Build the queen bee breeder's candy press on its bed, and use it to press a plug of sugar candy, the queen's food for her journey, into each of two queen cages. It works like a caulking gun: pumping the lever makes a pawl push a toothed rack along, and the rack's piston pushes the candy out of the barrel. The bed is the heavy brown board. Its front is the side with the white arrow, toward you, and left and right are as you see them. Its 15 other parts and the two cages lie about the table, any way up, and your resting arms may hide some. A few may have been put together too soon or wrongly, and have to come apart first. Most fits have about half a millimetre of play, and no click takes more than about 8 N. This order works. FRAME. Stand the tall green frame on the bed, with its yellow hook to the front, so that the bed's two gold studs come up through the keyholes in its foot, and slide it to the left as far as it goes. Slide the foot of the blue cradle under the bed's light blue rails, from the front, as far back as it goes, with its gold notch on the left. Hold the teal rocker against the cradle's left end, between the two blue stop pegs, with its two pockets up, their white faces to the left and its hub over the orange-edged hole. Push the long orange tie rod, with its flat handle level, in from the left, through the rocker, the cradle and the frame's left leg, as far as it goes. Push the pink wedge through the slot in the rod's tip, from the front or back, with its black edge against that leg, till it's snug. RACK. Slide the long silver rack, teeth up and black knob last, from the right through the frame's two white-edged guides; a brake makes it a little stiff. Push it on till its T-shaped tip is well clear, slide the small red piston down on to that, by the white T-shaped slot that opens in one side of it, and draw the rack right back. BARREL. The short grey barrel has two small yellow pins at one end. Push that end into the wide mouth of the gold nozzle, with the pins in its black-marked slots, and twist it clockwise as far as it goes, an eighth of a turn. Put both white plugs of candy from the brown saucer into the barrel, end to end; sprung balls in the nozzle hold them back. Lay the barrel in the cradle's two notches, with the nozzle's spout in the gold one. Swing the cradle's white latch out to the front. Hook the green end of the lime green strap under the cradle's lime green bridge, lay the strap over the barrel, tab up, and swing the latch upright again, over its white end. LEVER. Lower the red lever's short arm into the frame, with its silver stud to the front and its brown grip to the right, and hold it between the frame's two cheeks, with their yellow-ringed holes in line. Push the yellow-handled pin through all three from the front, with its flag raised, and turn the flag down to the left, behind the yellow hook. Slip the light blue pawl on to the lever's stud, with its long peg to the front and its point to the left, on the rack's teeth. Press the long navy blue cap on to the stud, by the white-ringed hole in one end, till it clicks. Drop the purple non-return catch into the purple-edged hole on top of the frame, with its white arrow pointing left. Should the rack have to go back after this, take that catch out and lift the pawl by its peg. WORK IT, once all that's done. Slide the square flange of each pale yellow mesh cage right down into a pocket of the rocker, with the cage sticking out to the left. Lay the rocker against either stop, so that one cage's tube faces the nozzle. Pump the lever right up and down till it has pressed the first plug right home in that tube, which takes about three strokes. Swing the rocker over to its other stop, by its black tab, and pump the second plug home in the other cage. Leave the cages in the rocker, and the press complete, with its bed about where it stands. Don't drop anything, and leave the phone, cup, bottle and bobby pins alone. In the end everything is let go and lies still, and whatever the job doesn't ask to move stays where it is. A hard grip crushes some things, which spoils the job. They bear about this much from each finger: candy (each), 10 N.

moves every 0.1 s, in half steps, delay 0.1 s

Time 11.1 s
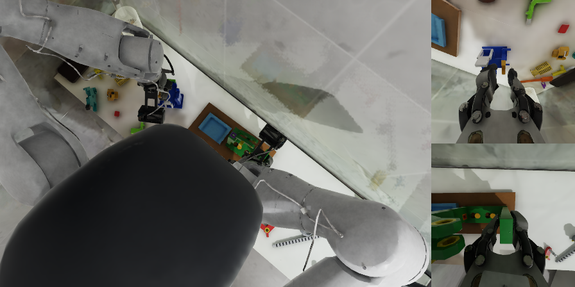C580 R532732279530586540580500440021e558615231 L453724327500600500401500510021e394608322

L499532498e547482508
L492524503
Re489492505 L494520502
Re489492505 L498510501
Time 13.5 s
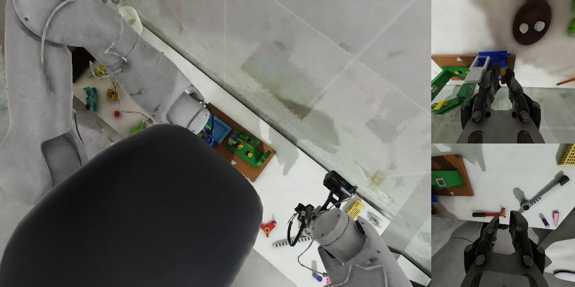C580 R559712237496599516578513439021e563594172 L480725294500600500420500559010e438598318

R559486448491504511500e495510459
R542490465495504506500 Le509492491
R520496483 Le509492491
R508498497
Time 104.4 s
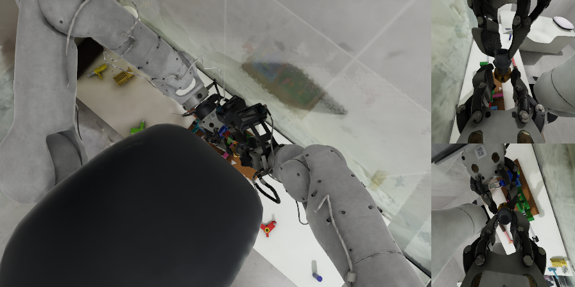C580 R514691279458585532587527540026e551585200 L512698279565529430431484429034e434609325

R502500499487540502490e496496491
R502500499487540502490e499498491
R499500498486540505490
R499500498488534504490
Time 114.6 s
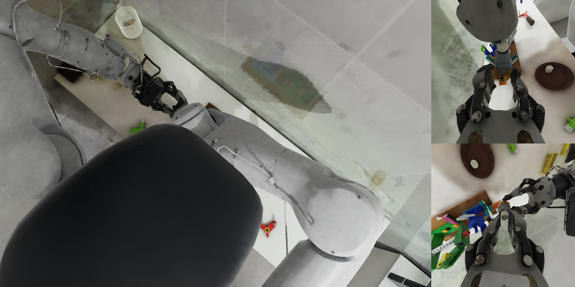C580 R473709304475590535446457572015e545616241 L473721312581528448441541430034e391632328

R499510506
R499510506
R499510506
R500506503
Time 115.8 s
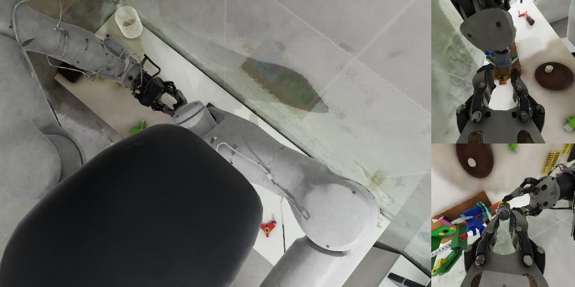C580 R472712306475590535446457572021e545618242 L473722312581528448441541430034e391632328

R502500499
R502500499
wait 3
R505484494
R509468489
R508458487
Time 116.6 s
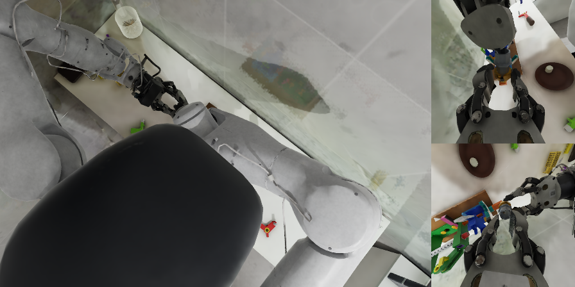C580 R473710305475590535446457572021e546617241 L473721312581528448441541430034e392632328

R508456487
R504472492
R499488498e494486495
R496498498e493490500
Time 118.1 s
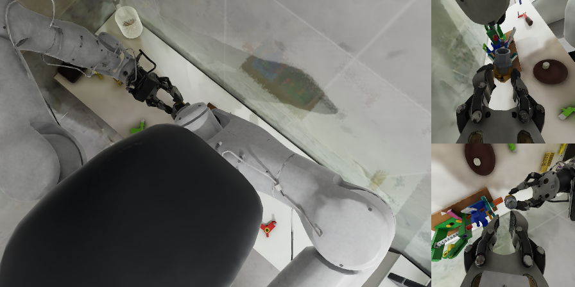C580 R475704303475590535446457572021e547612238 L468719315580528447440541431034e389631327

R489524485486512505500e481500511 L481490518
R477548472474524509500e475514523 L493498507
R471578459461538508505
R461598446451546513505
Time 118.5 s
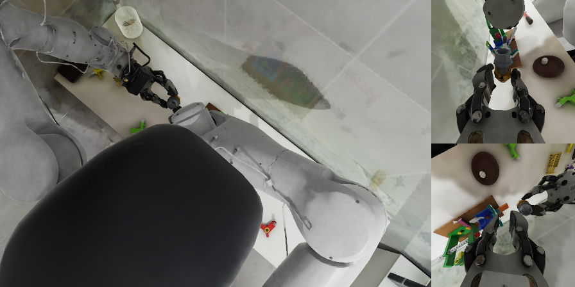C580 R471710298475593526458465584022e543614241 L466718318581528448441541431034e386630325

R460606448453544509500
R464604457456542504500
R473580473470528502500e474576529
R483560487481518501500e484562519
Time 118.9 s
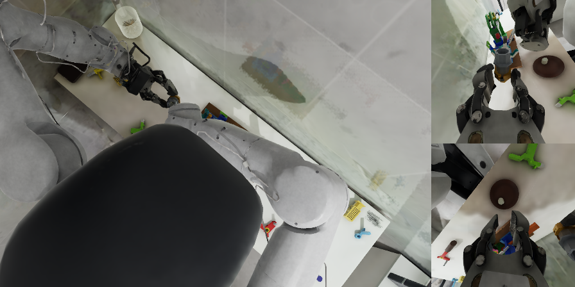C580 R464730289473596504488493599026e536626249 L465717319581528448441541431034e386630325

R489530495490510500500
R498512497
hold
hold
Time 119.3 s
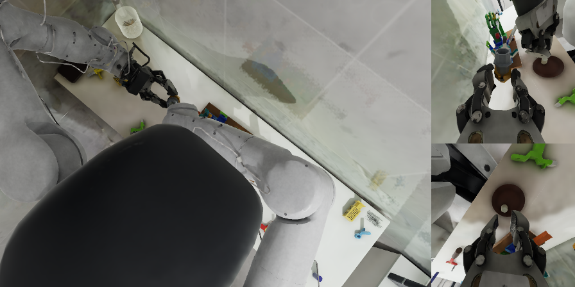C580 R461735288473596499494499600026e534633251 L465718318581528448441541430034e386630325

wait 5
R498512501
R496524501499502498500
R492528499
R490524497
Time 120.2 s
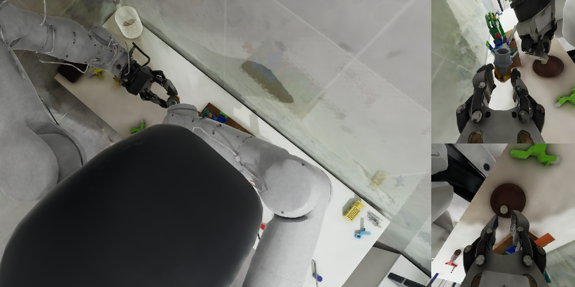C580 R462738288474597499495500600026e533635252 L465718318581528448441541430034e386630325

R492520499
R493516500
R496508501
R497502500
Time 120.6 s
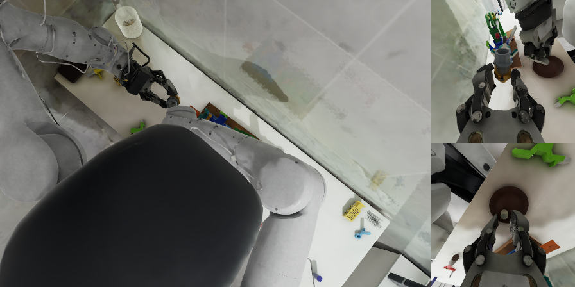C580 R461742288475597499495500600026e531637252 L465718318581528448441541430034e386630325

R497500500501500502494
R497500500501500502494
R497500500500500500492
R497500500500500500495
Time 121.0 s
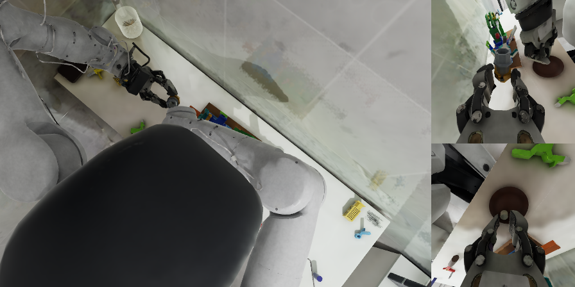C580 R460742288474597499495500600020e531637252 L465718318581528448441541430034e386630325

R499500498500500500494
hold
hold
hold
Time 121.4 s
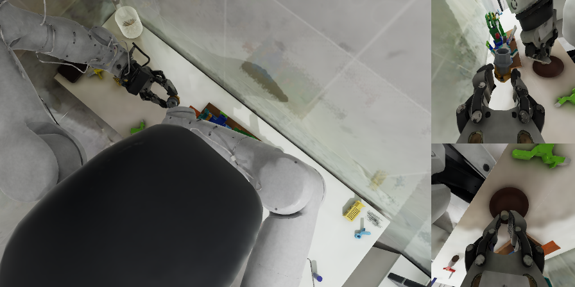C580 R460742288474597499495500600015e531637252 L465718318581528448441541430034e387630325

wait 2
R500474500500498500500 L518508484
R500448500503496500500 L534518468
R509414516519480499500 L540518464
R522394524530466498500 L534516468498502501490
R534382537541456495500 L519508482
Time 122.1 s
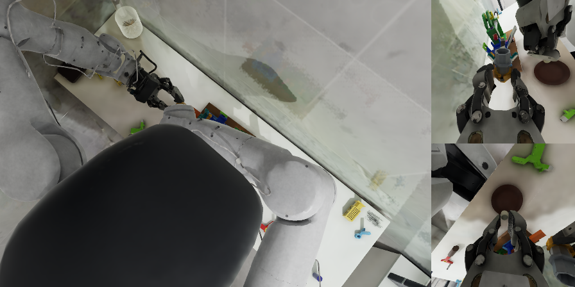C580 R462731289475597504485492599015e535629250 L471721314581528448441540430034e390631327

R541382547546452492500 L507500493
R541402550543454488500e544450461 L504498499
R539422554541456485500e534464465 L504500499
R525464541531466488500 L504500502
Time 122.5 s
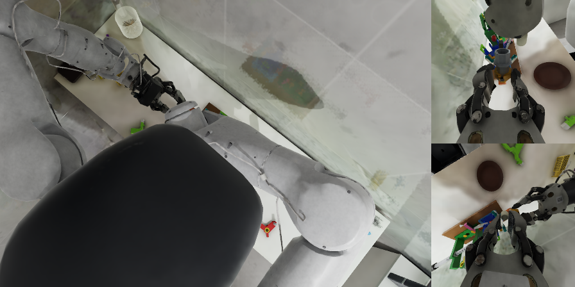C580 R470710299477594526452466581015e543617243 L472722312580528447440540430034e391632328

R513496532521478492500 L504498502
R504510512509490496500
R501506502
hold
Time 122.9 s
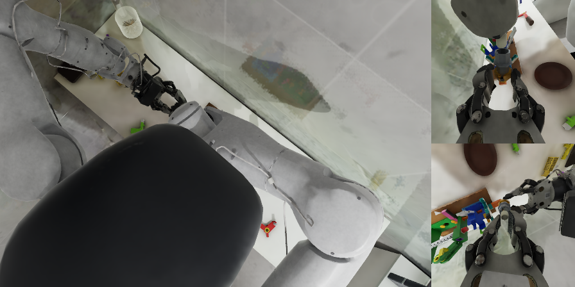C580 R473708304477591535440459569015e545616241 L472721312580528447440540430034e391632328

hold
R500506503
R499512506501500502500
R500514507
R500514507
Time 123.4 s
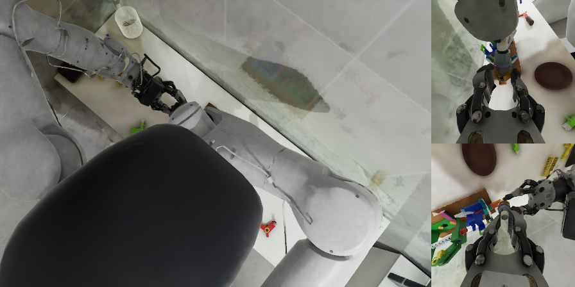C580 R473709305477591535440458568015e545617241 L472721312580528447440540430034e391632328

R499512508
R499514508
R499508506
hold
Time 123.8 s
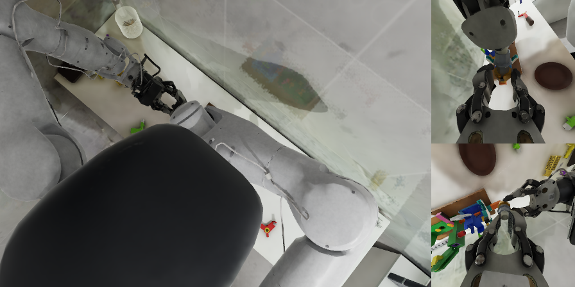C580 R472711306477591535440458568015e544618242 L473721312580528447440540430034e391632328

hold
hold
R500500500500500500507
R500500500500500500507
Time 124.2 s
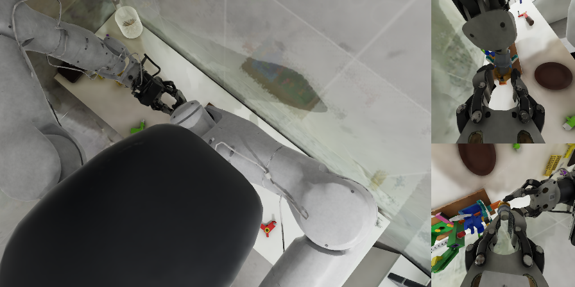C580 R472712306477591535440458568016e544618243 L473721312580528447440540430034e391632328

R500500500500500500505
hold
hold
hold
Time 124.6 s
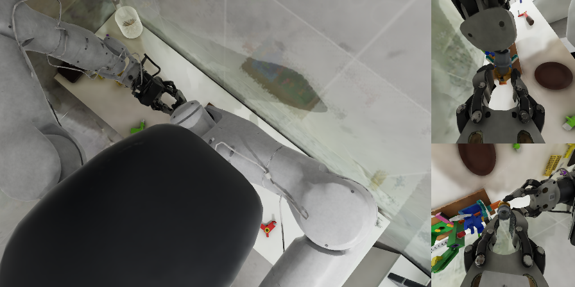C580 R472712306477591535440458568021e545618242 L473721312580528448440540430034e391632328

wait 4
R505484494
R509466486
R518450477495510504500
R525446470491518504500
R550474447485536506500e523452456
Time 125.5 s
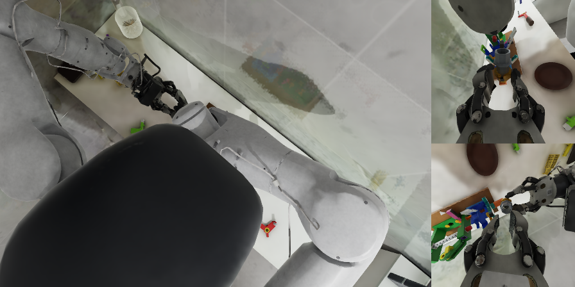C580 R475705302477592533444460573021e547614238 L473721312580528447440540430034e391632328

R571506424477552509500e533460449
R587532415475556506506 L509476496
R584540418478554504506 L519450492
R582550419478550504506 L540428484501498502490
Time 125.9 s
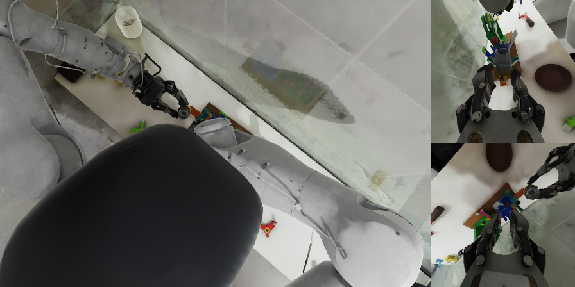C580 R489707287482595526477470593025e554608230 L474718311580529447440540430034e390629327

R583554420478550504500 L560422477502498506490
R570558413480550502500 L558440478511496526490e486438478
R557558405481548501500 L546466482521492546490
R537560394481546501500 L539476482526492553490
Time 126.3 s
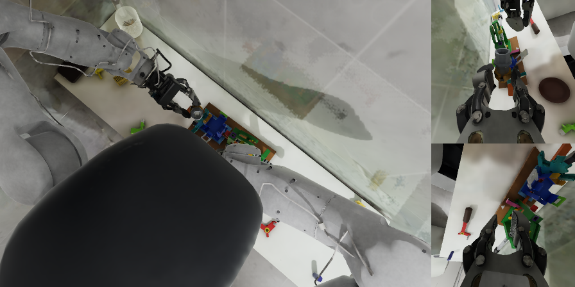C580 R504718271488598518514483598029e563611222 L484708308576544453437533429034e387619323

R527560390482546498500e535540480 L533484481527492555490
R515560393482542498500e530546491 L529496482529490558490
R506558402484540502500 L524504482529488558490e606418486
R503550432487532499500 L523514484531488557490e626430481
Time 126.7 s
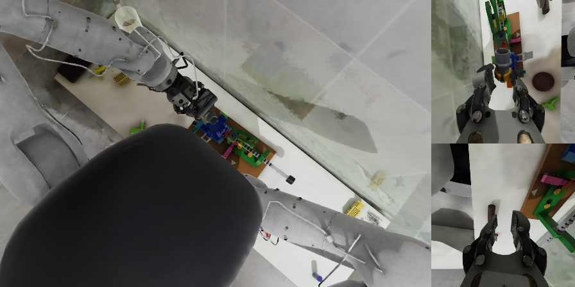C580 R509730251494599511545493589029e569618219 L490706306554580472434519427034e401600319

R500542456488526501500 L522520486532488555490
R498522480493512500500 L519530489532488551490
R499508491 L517536493530490545490
L509538496523492535490
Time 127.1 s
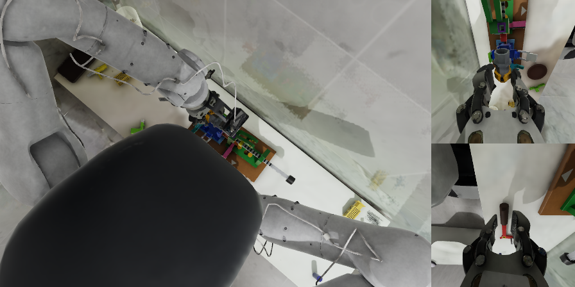C580 R510737244495600506557498582029e570624220 L494711304520598496438510422033e428590313

L508538497516494526490
L504524499507496513490e539518499
L503508500e507512507
hold
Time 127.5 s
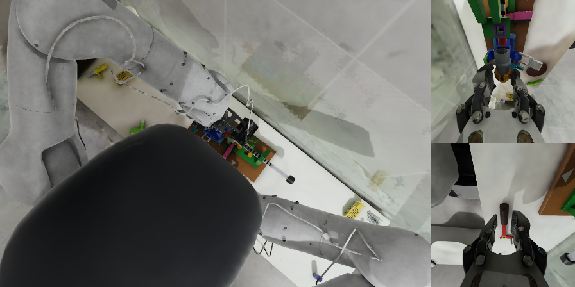C580 R510737244495600506557498582029e570624221 L495717304505600506440508421033e444591309

hold
hold
L502506503
L501512502502502499490
L500516500
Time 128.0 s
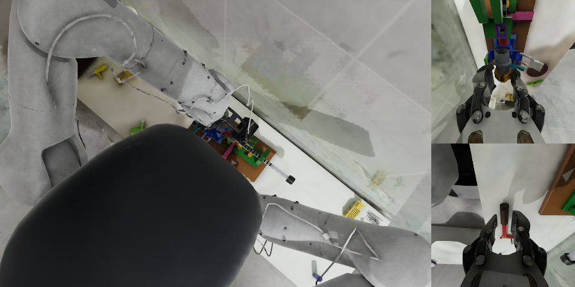C580 R510737244495600506557498582029e570624221 L495717304505600506440508421033e444592310

L499516498
L497516500
L498516501
L498518501
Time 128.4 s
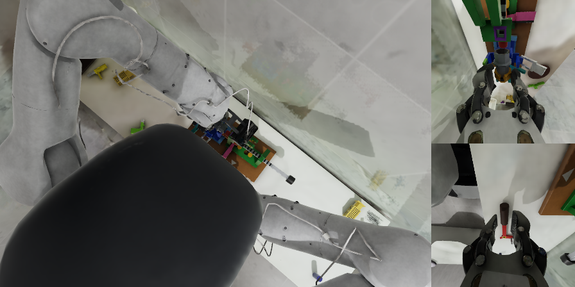C580 R510737244495600506557498582029e570624221 L495720304506600507439509421033e446593310

L500516500
L500510500
L500504500
hold
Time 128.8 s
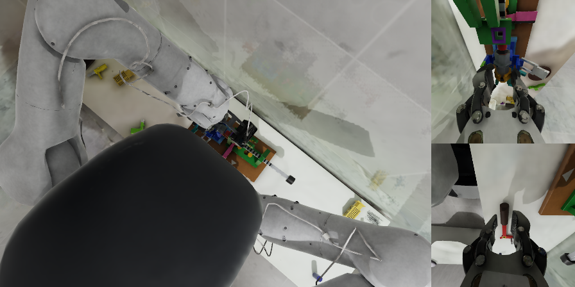C580 R510737244495600506557498582029e570624221 L495722304505600507439508421033e447595311

hold
L500502500500500500514
L500502500500500500505
hold
hold
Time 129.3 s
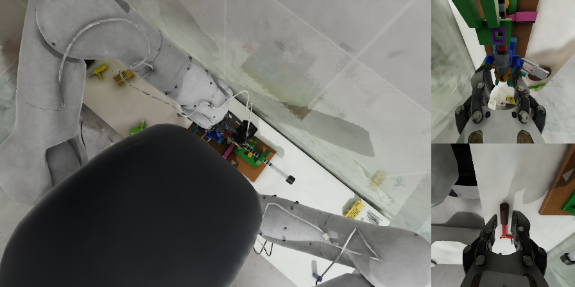C580 R510737244495600506557498582029e570624221 L495723304505600506439508421040e447595311

hold
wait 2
L497480500
L497460500
L483442507497486500500
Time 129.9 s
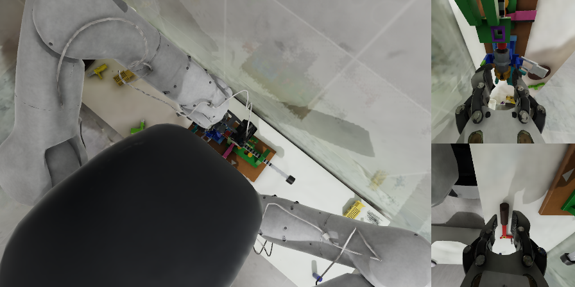C580 R510737244495600506557498582029e570624221 L495721304505600506439508421039e445593311

L467436516493474500500
L443444534487452502500
L427456543482434503500
L426466541481430501500e384506524
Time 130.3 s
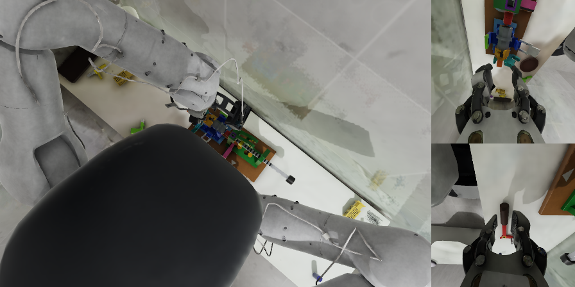C580 R510737244495600506557498582029e570624221 L486710308503600500462501407039e431588311

L430470533482430498500e381514519
L439476524479430495500
L442478522481430494500
L447480519481430494495
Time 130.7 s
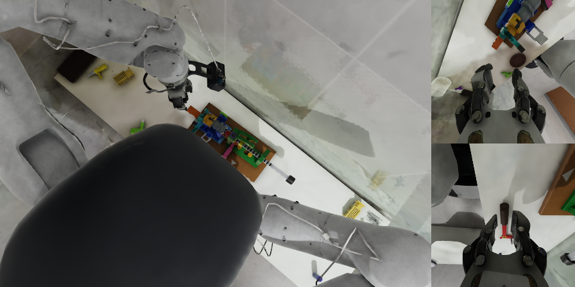C580 R510737244495600506557498582029e570624221 L472704315507599488513487402039e409590314

L452482515480430492495
L456488514480430492495e391544485
L459490512480430492500e390554481
L464494508480430490500
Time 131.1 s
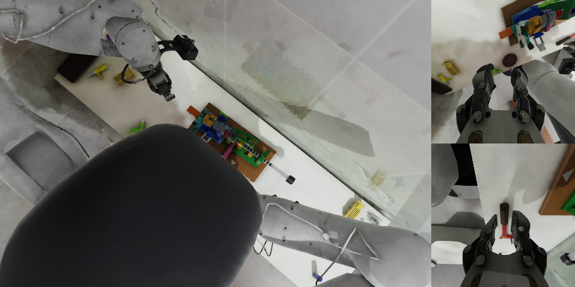C580 R510737244495600506557498582029e570624221 L462702319519596482559474424034e388596311

L466496507480430490500
L467502509480432490500
L465506510480432490500
L463514507479430491495
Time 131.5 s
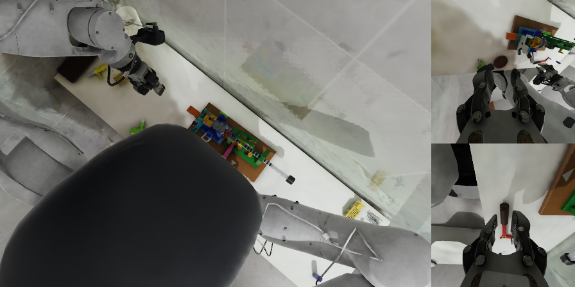C580 R510737244495600506557498582029e570624221 L455702321536592482586460467033e372602303

L457520506478430494495
L456528500476432498495
L456532497475432496500
L456538490473434497500
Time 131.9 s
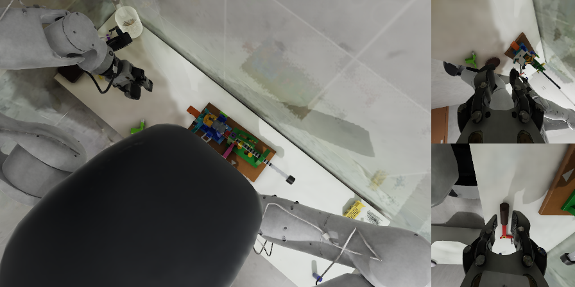C580 R510737244495600506557498582029e570624221 L447706322547587489587455521028e368599295

L454544484472434498500
L455552475470434499500
L453558469470434502500
L454566457467436502500
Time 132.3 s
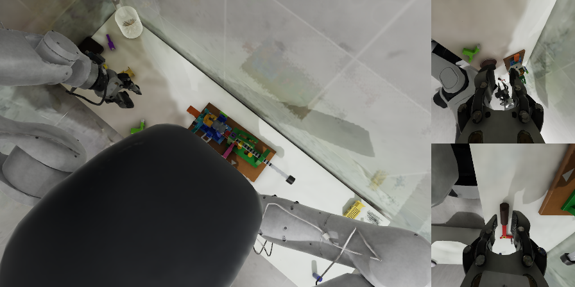C580 R510737244495600506557498582029e570624221 L438716320552585497564464568027e367599293

L456570445464438501500
L460574438462440505500
L464576432462444505500
L476566439468458503500
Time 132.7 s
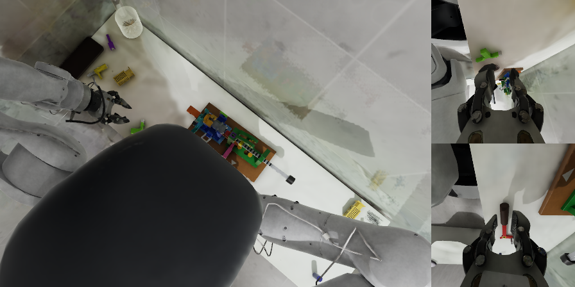C580 R510737244495600506557498582029e570624221 L429730310551586499526486595027e366603296

L481556452476470505500
L492530476490484503500
L500510490
hold
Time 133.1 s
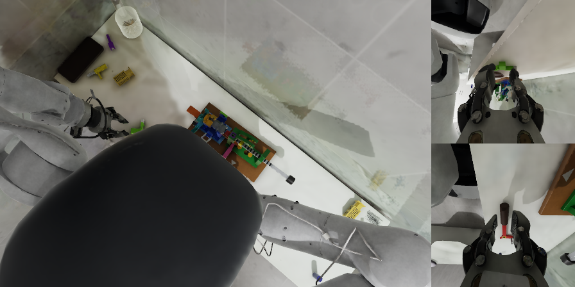C580 R510737244495600506557498582029e570624221 L425739302549587496509499600027e365610301

L504498499
L504498499
L504500499
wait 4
L507510500
L513520498
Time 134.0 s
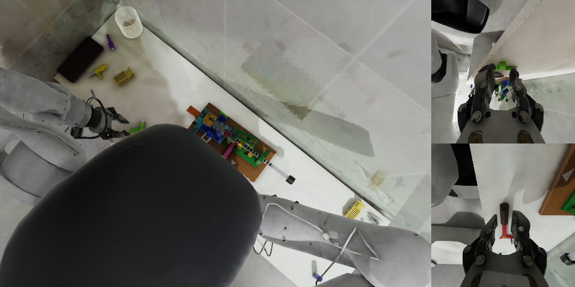C580 R510737244495600506557498582029e570624221 L426740302549587496508499600027e365611301

L514524499
L512522499
L510518500
L507514500
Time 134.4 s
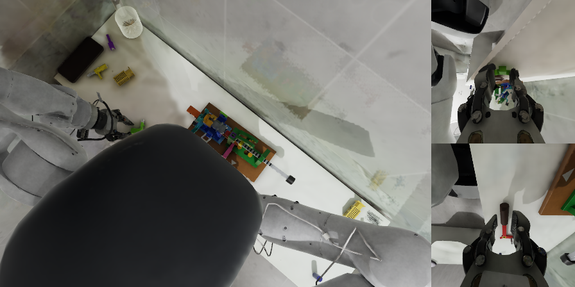C580 R510737244495600506557498582029e570624221 L429744302549587496508500600027e364616303

L503508500
hold
L498500501500502500473
L498500501500502500473
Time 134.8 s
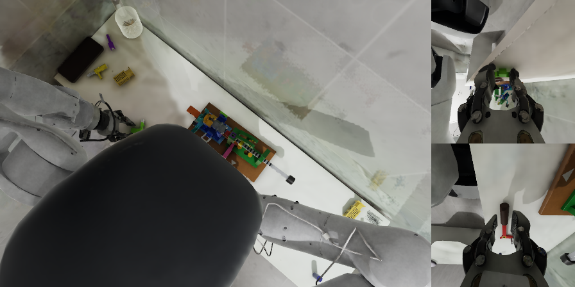C580 R510737244495600506557498582029e570624221 L429745302549587496508500600021e364618304

L498500501500500500485
L500500500500500500486
L500500500500500500486
L500476500503502498490
L501452502505504496490
L504438505525520490490
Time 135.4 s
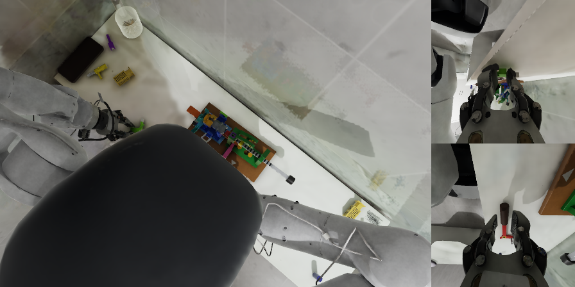C580 R510737244495600506557498582029e570624221 L429742302550586497509498600015e365615303

L509434506545534480490
L514438502550536477490
L520440503550536477490
L530442503551538475490
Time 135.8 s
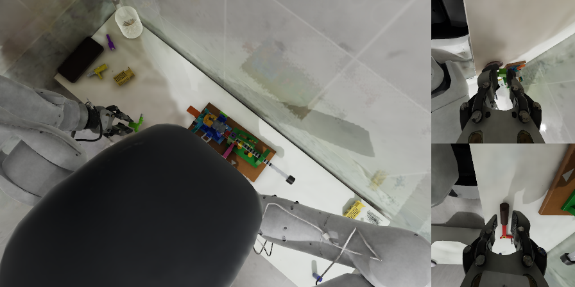C580 R510737244495600506557498582029e570624221 L433729304564577510530464588015e367605299

L536446502551538475490
L549446497550538474490
L561448496550538474490
L571446493549540472490
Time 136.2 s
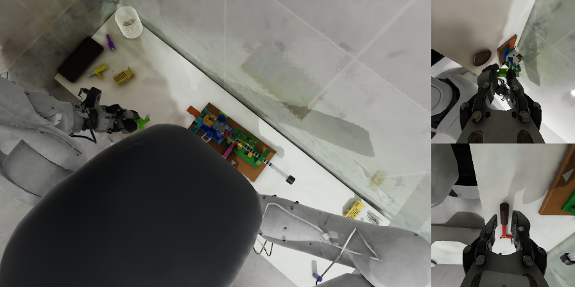C580 R510737244495600506557498582029e570624221 L442717304580558515541428555015e367605299

L580442494551540471490
L584444494551540471490
L586446490551542471490
L586450490552544473490
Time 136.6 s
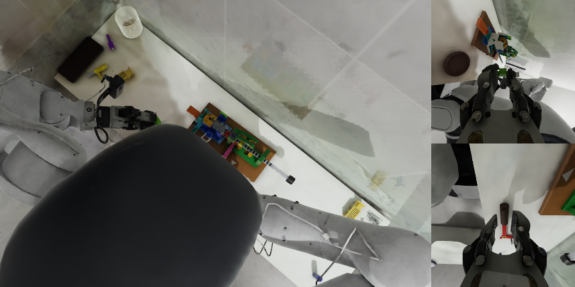C580 R510737244495600506557498582029e570624221 L458705301593536504535407512015e365611300

L586456493551544475490
L581466496551546475490
L579472497551548475490
L573484502551546478490
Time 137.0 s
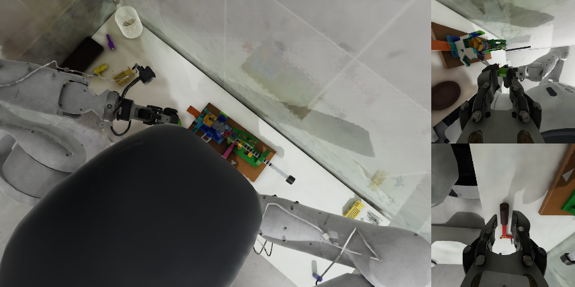C580 R510737244495600506557498582029e570624221 L474698298596522482515407468015e363624304

L570490504551548478490
L565502508550548481490
L561506510552548483490
L554514513551548485490
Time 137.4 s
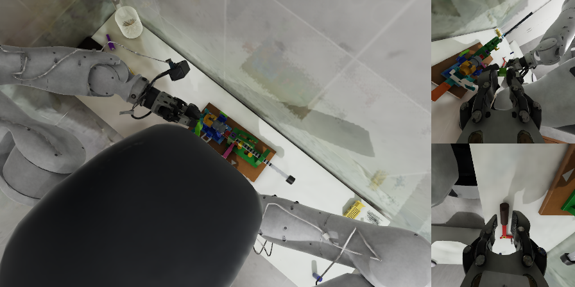C580 R510737244495600506557498582029e570624221 L486699297587522455485425436015e367642311

L549520514552548487490
L542528514550544491490
L535532514547542493490
L524528512538534495490
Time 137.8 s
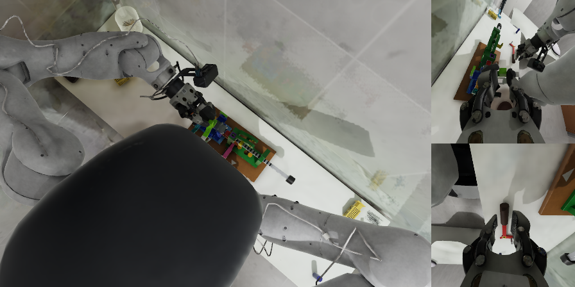C580 R510737244495600506557498582029e570624221 L494706298569537438456454423015e378657318

L518522512529526496490
L509510506516514498490
L507498503
hold
